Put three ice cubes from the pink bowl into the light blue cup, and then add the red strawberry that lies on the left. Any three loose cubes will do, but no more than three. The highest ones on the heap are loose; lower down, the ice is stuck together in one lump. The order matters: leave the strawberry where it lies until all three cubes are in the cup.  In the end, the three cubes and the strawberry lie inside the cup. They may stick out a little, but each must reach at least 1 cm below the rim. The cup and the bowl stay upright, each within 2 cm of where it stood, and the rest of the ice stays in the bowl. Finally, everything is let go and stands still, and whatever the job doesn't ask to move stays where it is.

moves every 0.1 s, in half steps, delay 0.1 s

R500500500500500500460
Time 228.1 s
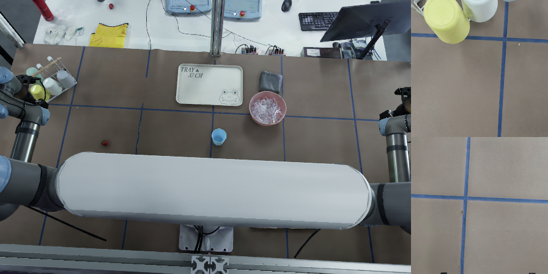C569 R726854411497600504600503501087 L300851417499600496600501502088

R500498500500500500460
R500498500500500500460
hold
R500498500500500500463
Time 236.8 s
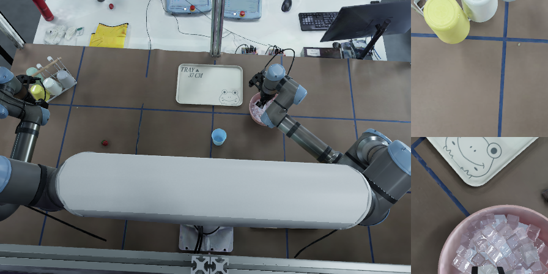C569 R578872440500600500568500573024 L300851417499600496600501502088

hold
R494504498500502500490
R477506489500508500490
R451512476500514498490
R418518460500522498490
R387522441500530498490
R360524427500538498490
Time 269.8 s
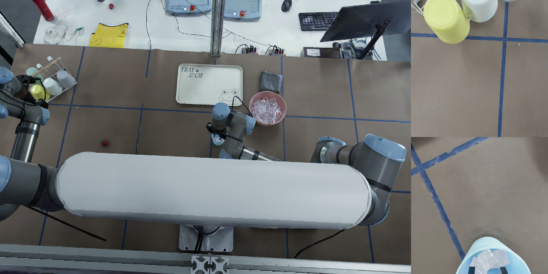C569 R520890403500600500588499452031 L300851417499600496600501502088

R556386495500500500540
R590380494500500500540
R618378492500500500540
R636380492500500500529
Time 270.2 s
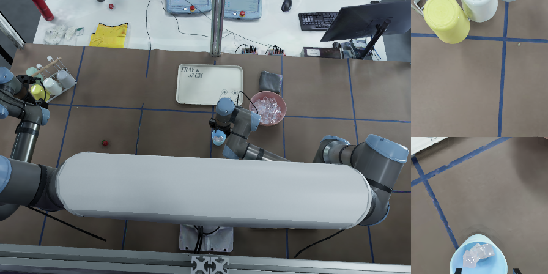C569 R526878403500600500588499452065 L300851417499600496600501502088

R608408493500500500517
R614408491500500500517
R618408490500500500507
R632398490
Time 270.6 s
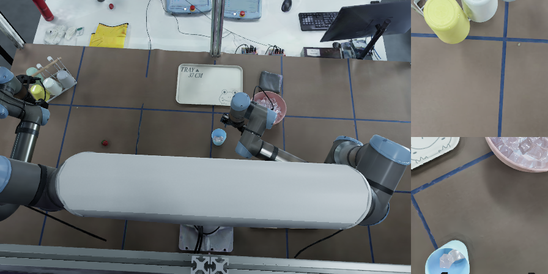C569 R540866402501600500588499452087 L300851417499600496600501502088

R642390489
R610414491
R614412491
R618410490
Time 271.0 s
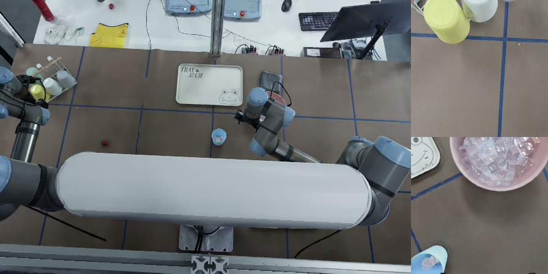C569 R554855402501600500588499452088 L300851417499600496600501502088

R616412492
R612414493
R580436494
R552458496
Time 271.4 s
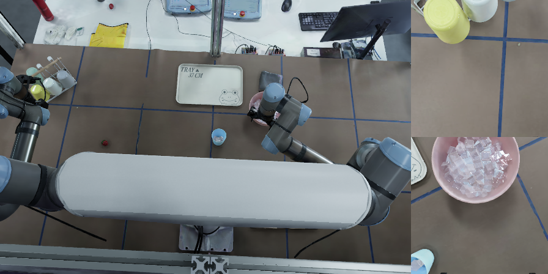C569 R570844401501600500588499452088 L300851417499600496600501502088

R528476497
R514488497
R506492498
R502496498
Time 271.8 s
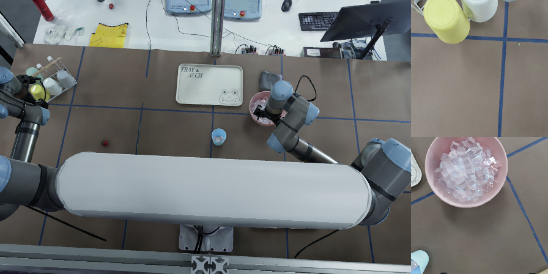C569 R575840401501600500588499452088 L300851417499600496600501502088

hold
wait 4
L504504500500504500500
L512512501500516502500
L528526505498534502500
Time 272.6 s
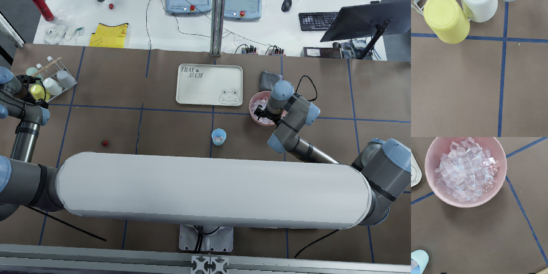C569 R575839400500600500588499452088 L300851417499600496600501502088

L546542506498556504500
L568558507496578504500
L588574504496598504500
L606588501496618504500
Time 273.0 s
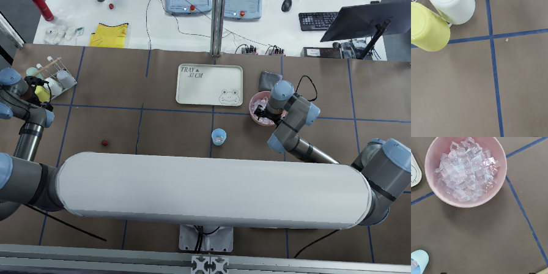C569 R575839400500600500588499452088 L305856418496600496598503481088

L624598494494632502500
L640606487494644502500
L651610477494652500500
L661612466494658496500
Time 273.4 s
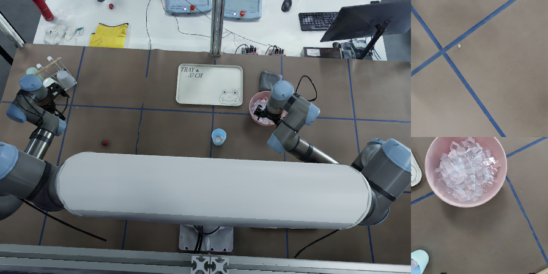C569 R575839400500600500588499452088 L319867418493600496575503434088

L666610456494658494500
L668606446494654492500
L663598438496648490500
L653588433498638490500
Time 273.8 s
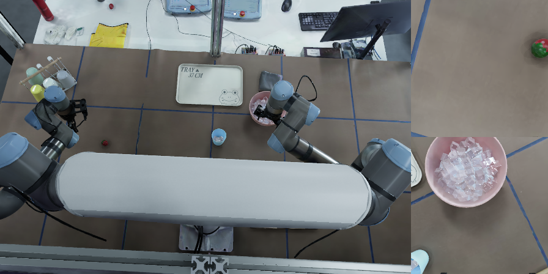C569 R575839400500600500588499452088 L339880413493600499519500402088

L639576431497624488500
L621564434497606488500
L599550441498586490500
L574536454500562492500
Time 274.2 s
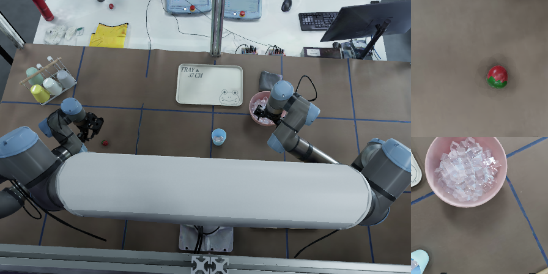C569 R575839400500600500588499452088 L356890406497600500466499406088

L547522470500540494500
L527512483500524498500
L514506491500512498500
L506502496500506500500
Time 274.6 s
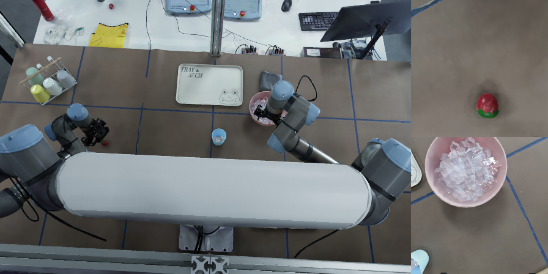C569 R575839400500600500588499452088 L363893401500600500448500414088

L504502498
hold
hold
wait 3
L506508496500500500468
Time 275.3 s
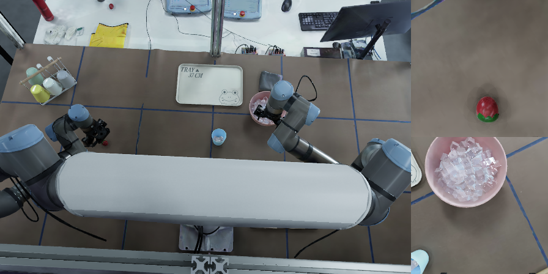C569 R575839400501600500588499452088 L364894401500600500446500416088

L512516491500500500468
L519526487500500500468
L518524489
L518530489500500500476
